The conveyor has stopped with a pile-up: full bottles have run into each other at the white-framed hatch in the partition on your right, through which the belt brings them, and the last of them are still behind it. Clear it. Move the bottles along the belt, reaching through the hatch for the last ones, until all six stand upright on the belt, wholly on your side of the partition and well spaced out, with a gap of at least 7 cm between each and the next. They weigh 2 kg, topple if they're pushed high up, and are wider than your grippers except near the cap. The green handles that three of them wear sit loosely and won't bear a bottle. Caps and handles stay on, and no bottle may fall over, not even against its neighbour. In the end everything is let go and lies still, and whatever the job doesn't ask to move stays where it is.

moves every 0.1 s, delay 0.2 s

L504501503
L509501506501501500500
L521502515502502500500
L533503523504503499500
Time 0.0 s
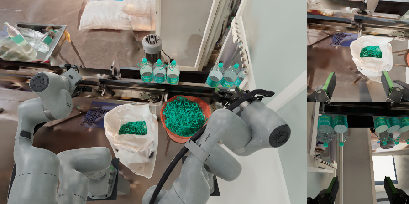C559 R574659362493555583400497493087e508693239 L396692379498587549600500504087e418649230

L531503522504503499500
L535505525504503498500
L538505527505504498500
L540504529506504497500
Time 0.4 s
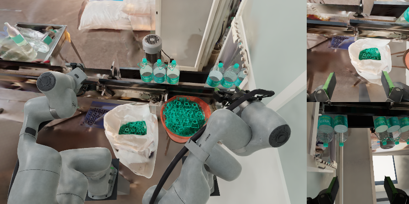C559 R574659362493555583400497493087e508693239 L403693384500586552600500501087e416647232

L543505530507505497500
L545505531507505497500
L543505530507505497500
L544505530508506497500
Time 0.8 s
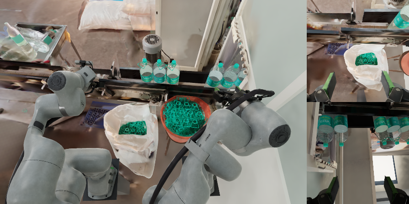C559 R574659362493555583400497493087e508693239 L414694392504582557600499495087e413643236

L545505530508506497500
L543505529508506496500
L544505529508507496500
L545505530509507496500
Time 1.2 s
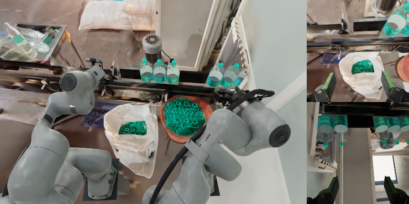C559 R574659362493555583400497493087e508693239 L425695400509577563599498488087e410638243

L543505529508507497500
L544506529508507497500
L544505530508508497500
L543503530509508497500
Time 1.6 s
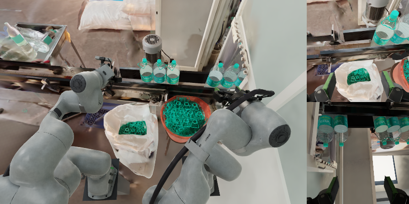C559 R574659362493555583400497493087e508693239 L437697408516571568598497481087e407632253

L544502532509508498500
L544502535508508498500
L541501535508508498500
L541501538507507498500
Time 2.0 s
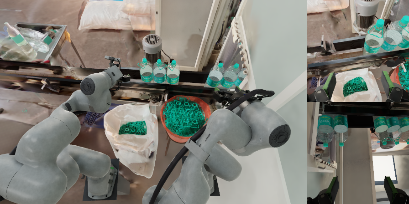C559 R574659362493555583400497493087e508693239 L449699414522564573596497473087e406627265

L540501540507507498500
L538500539507506499500
L535500541507506499500
L530499539506505499500
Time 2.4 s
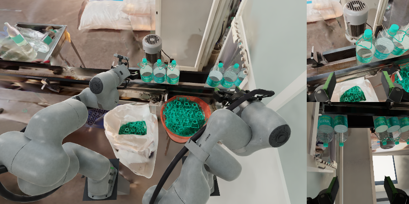C559 R574659362493555583400497493087e508693239 L460700423529559575594497467087e407624280

L526498537505504499500
L521497532505503500500
L518495527505503501500
L515495523504502501500
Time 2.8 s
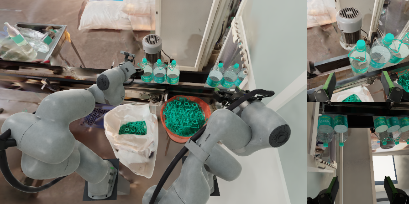C559 R574659362493555583400497493087e508693239 L467701431532556576593496463087e409623292

L512494520503502500500
L510494518503501500500
L509494517
L509494516
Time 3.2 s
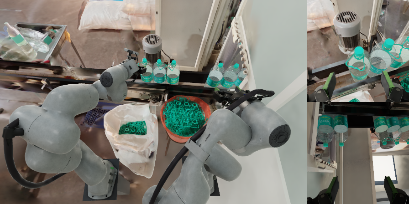C559 R574659362493555583400497493087e508693239 L470701436534555577592498461087e411623298

L510495515
L509495514
L508495512
L506495509
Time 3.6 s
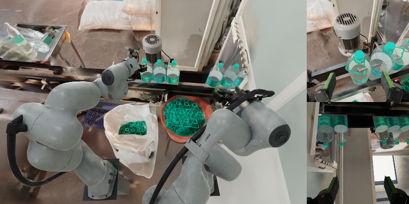C559 R574659362493555583400497493087e508693239 L471701439533554577592499461087e412623301

L506495507
L505494506
L505494506
L504495505
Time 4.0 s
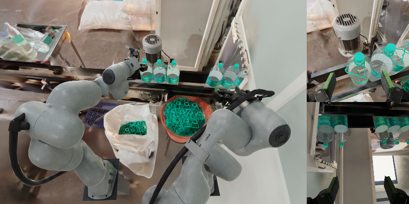C559 R574659362493555583400497493087e508693239 L472701440533554577592499461087e413623302

L503498504
L501500503
L500500501
hold
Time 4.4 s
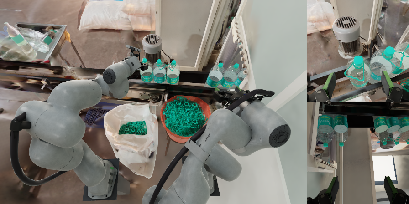C559 R574659362493555583400497493087e508693239 L473700441534553578592499461087e414623303

hold
hold
hold
L504508510500501499478
L509517521500501499478
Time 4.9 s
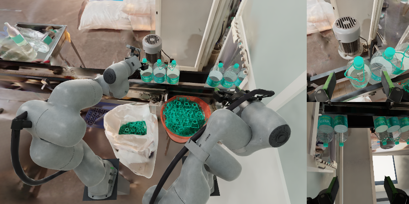C559 R574659362493555583400497493087e508693239 L473700441534553578592499461087e414624304

L511523530500500500479
L514528539500499501476
L518529543501499501483
L518527541501499501483
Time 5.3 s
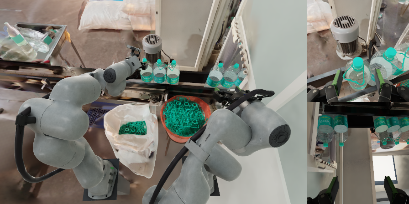C559 R574659362493555583400497493087e508693239 L475704446535553577592497460066e418625310

L513522536501499501493
L509516529
L505507519
L501500511
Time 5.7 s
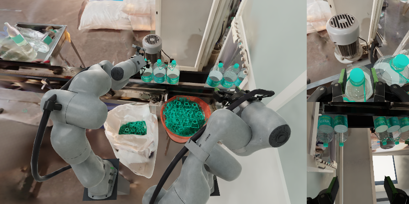C559 R574659362493555583400497493087e508693239 L480712455534553577592498460048e428629319

L498497506501500499460
L497496503501500499460
L497496502500500499460
L497497501500500499467
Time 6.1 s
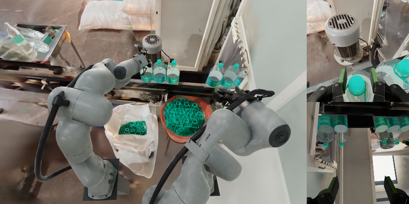C559 R574659362493555583400497493087e508693239 L481713457534553578592499460033e430631322

L499497499500500499474
L499497499500500500474
L497484495500500500474
L496470491
